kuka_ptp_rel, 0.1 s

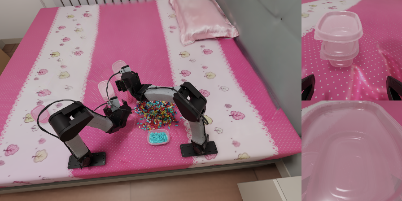R joints 50 112 78 10 25 10, 414 75 248, 85 37 -38, 40 -92 1, 90. L joints -51 101 28 33 -62 -37, 316 159 125, 91 28 -31, 29 -96 2, 97. Camera -183 -38 919, 53 -3 -85, -9 -100 -2

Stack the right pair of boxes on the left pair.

R: PTP_REL {A1 0.28, A2 0.43, A3 0.83, A4 -0.60, A5 0.34, A6 0.34}
R: GRIP(87.0)
L: PTP_REL {A1 -0.41, A2 -4.21, A3 -1.68, A4 -1.08, A5 1.16, A6 1.22}
L: GRIP(97.8)
